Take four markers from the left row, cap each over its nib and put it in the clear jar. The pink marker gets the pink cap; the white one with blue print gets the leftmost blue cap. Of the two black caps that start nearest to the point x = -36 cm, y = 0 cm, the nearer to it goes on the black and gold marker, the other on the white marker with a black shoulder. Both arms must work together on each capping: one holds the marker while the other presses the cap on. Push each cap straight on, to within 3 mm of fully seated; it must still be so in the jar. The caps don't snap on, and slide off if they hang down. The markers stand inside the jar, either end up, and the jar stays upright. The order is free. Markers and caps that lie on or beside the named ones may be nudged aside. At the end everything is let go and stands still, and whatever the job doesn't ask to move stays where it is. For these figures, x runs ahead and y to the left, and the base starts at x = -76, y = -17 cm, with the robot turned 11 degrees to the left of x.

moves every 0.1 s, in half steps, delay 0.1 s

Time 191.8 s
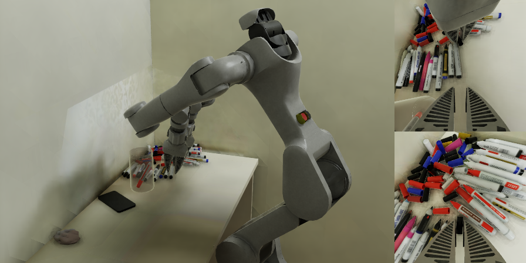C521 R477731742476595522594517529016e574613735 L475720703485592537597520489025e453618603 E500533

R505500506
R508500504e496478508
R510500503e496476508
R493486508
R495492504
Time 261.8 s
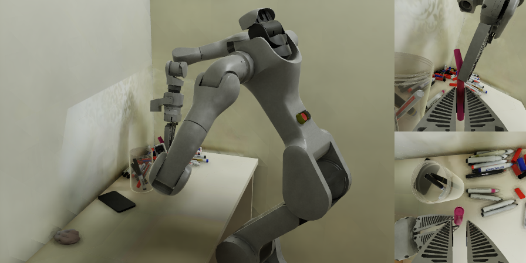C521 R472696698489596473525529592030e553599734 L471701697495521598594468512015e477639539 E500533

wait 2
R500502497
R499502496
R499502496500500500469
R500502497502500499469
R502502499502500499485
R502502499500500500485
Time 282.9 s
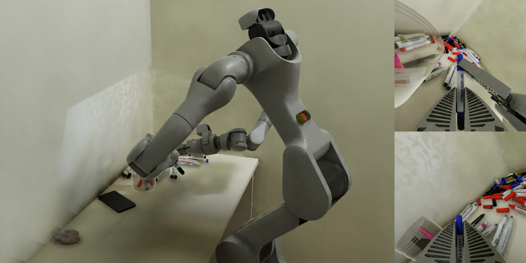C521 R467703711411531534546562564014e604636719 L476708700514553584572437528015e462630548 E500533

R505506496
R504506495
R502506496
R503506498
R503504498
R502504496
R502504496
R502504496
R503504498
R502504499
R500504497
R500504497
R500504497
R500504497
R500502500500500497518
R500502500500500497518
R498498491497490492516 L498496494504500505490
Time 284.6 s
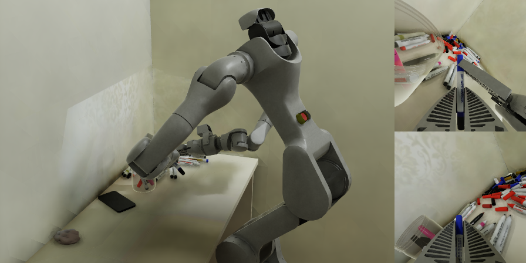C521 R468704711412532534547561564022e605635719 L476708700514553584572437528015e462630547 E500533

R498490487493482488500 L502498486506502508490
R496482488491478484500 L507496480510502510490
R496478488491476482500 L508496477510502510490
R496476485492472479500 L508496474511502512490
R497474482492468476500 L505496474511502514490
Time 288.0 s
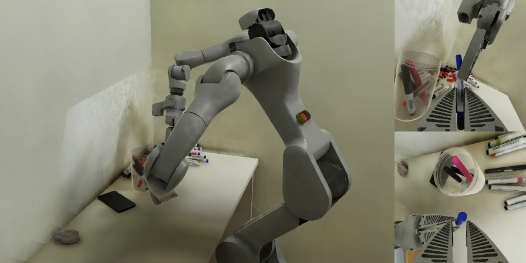C521 R474694683488591459528542586023e556599735 L474699680500517598594465506015e475630531 E500533

R502502499500500500484
R502502499500500500484
R502502499500500500484
L499502498500500500516
L498502501500500500516
L498500501500500500515
hold
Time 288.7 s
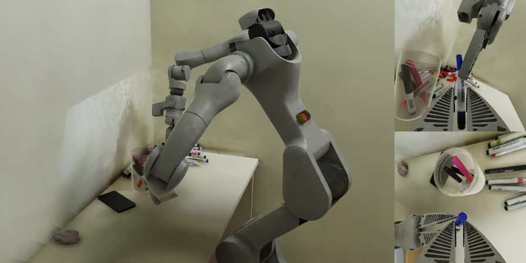C521 R474695682488591459528542586016e555599735 L474699680500518598594465506028e475630531 E500533

hold
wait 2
R494488512 L498496481
R490476523503500500490 L498492461
R481442514512500506490 L499490448
R477418502521500512490 L500490447
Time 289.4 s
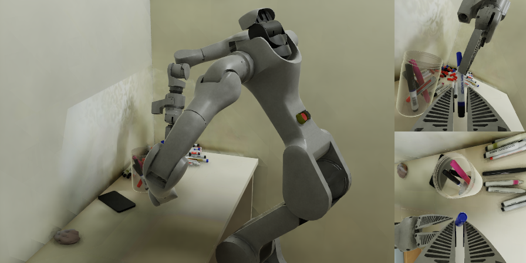C521 R473692685488591461528541587016e555597736 L474698676500517598594466506029e475628529 E500533

R473396490530500517490 L500494467
R471388484537500520490 L499498488
R465392486540500520490e485398496 L499496498
R460400493541498522490e472396486 L497496500
R444422509542498523490 L497496500
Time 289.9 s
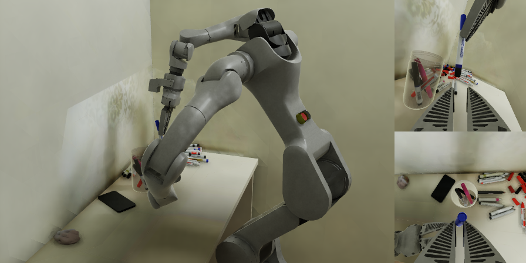C521 R465669683474596489524518596016e555579737 L474698670500518598594466506029e475624526 E500533

R440450520541498522490 L497496500
R440480533539498518490e456436468 Le509504496
R438490537536498518490e457436462 Le511504494
R448512527527498512490 L507506500
R464536515518500504490 L503500500
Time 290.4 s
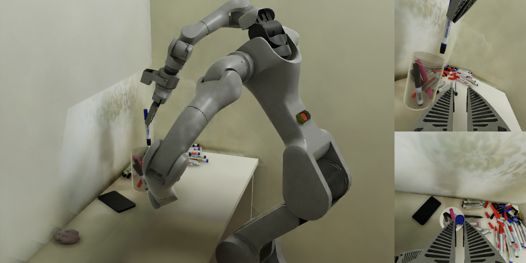C521 R451662691458589519523490597016e545564730 L474697670500517598593465506029e475624526 E500533

R482558509509502496490e458498471
R491566502504502492490e461496472
R490560497502502493490
R493564498500502493490
R496570498498502491490
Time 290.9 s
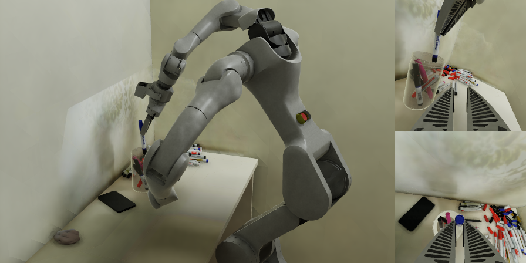C521 R447675693461589526523483596016e535565724 L474697670500518598594465506029e476624526 E500533

R494570499500502490490e463508468
R494566499501502492490e462498463
R486552498501500494490
R489548498
R499552498
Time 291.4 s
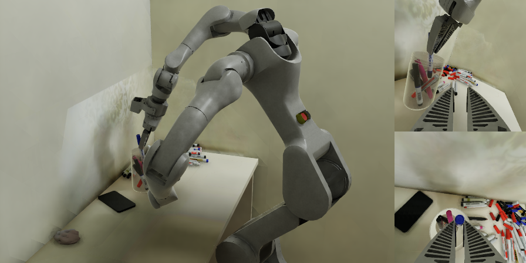C521 R445691693467591526524481595016e528570718 L474697670500518598594465506029e476624526 E500533

R499550498e481508482
R500546500e482504479
R494532499
R494528499 Le509506496
R497520500 Le509506496
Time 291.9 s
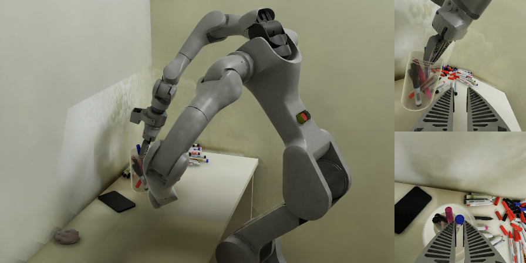C521 R444701693468591526524481595016e525573715 L474697670500517598594466506029e476624526 E500533

R500508500 L505506496
hold
L496498501
L496500501
L496500501
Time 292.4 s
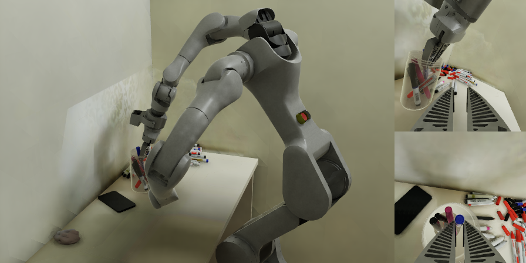C521 R444703692468591526524481595016e524575714 L474697670500517598593465506029e477625525 E500533

hold
hold
hold
R498500501500502500514
R498500501500502500506
R497482500500500500505
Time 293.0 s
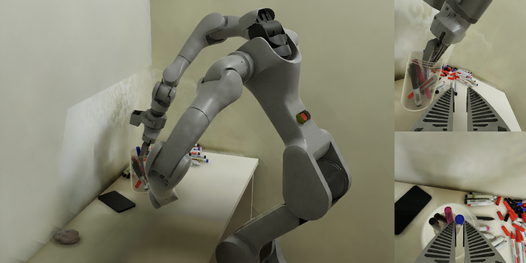C521 R444703693468591526524481595019e524574714 L474697670500517598594465506029e477625525 E500533

R500464497e501464494
R499438496e506448495
R496422495
R502412499
R508410504
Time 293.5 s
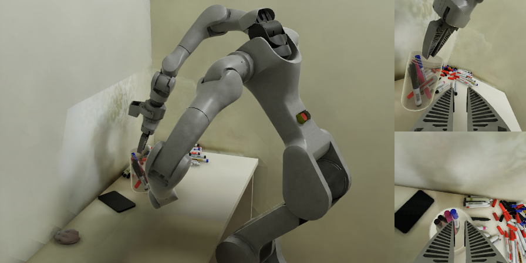C521 R443691691468591525523482595022e526566714 L474697670500517598594465506029e477625525 E500533

R533428508
R556446511
R558470507
R548488507
R528496504
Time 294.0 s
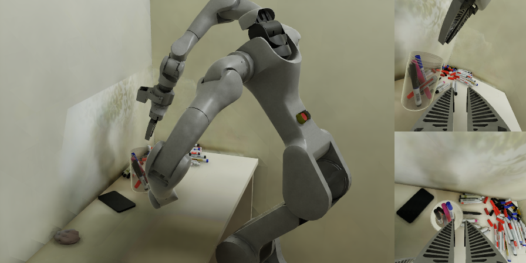C521 R453678692468591525523482596022e533555718 L474697670500517598594465506029e477625525 E500533

R509496506e505484496
R501496504e500488493
hold
hold
hold
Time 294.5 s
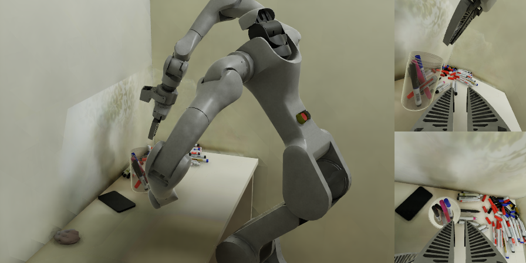C521 R455678693468591526523481595022e535552718 L474697670500517598594465506029e477625525 E500533

hold
hold
hold
hold
hold
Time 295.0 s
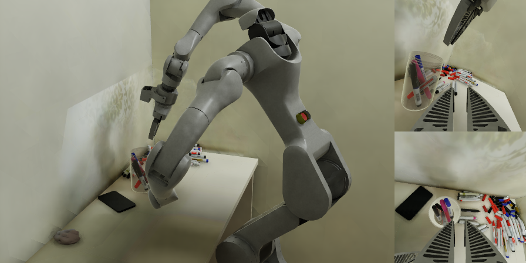C521 R455678693468591526524481595022e535552718 L474697670500517598594465506029e477625525 E500533

hold
hold
hold
hold
hold
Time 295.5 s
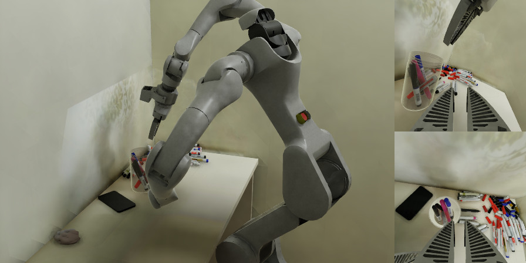C521 R455678693468591526524481595022e535552718 L474697670500517598594465506029e477625525 E500533

hold
hold
hold
hold
hold
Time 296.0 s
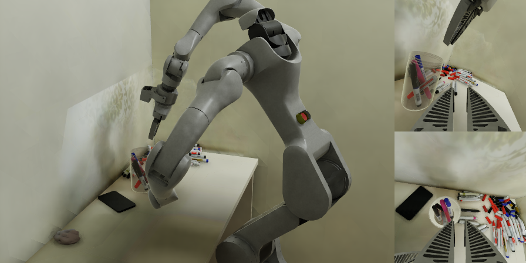C521 R455678693468591526524481595022e535552718 L474697670500517598594465506029e477625525 E500533

done
